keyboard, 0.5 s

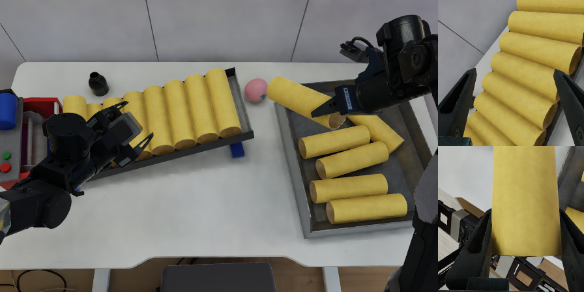R 214 589 383, -55 82 17, 82 48 32, 54. L -158 627 383, 46 38 80, 62 51 -60, 77. Camera 863, 1 88 47, 100 -1 0

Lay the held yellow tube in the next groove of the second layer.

R> a69 f3 s14 k7 q1 j11 x12 L> d38 r13 s3 i9 e16 j3
